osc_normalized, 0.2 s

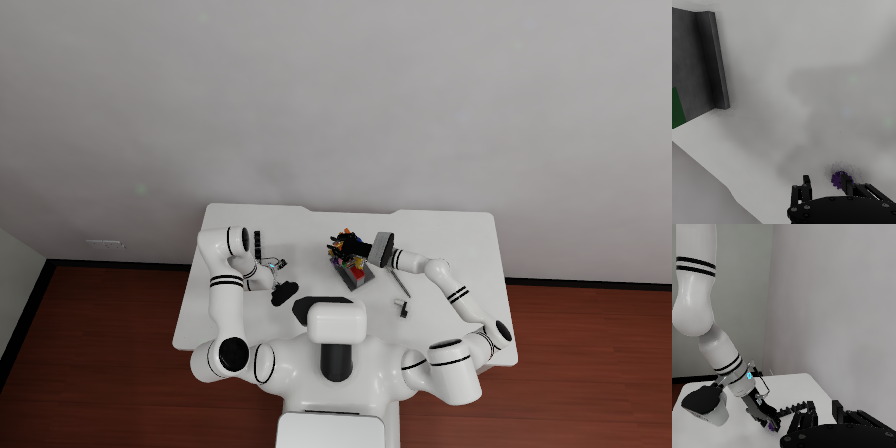R 392 30 308, 36 89 -28, 93 -33 14, 23. L 405 229 79, 50 -3 -87, -55 76 -34, 40. Camera -157 -18 1373, 50 3 -87, 4 -100 -2

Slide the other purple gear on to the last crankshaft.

[-0.093, 0.031, -0.018, 0.099, 0.190, -0.015, 0.25, 0.035, 0.111, -0.041, 0.154, 0.139, -0.022, -0.30]
